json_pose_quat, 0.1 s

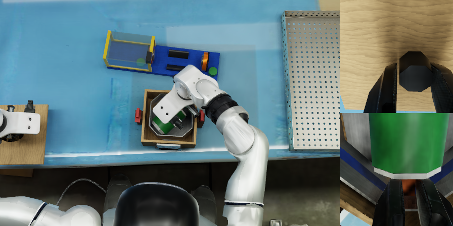R 326 -27 53, -4 4 -100, 67 74 0, 12. L 204 381 73, -1 0 -100, -99 -13 1, 26. Camera 81 -17 955, 24 2 -97, 10 -99 0
{"right": {"position": [0.326, -0.027, 0.053], "rotation": [0.027, -0.358, -0.933, -0.012], "gripper": 0.012}, "left": {"position": [0.204, 0.381, 0.073], "rotation": [0.005, 0.750, -0.661, -0.005], "gripper": 0.026}}

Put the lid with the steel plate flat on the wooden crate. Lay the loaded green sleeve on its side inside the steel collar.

{"right": {"rotation": [0.028, -0.358, -0.933, -0.012], "gripper": 0.025}, "left": {"gripper": 0.000}}
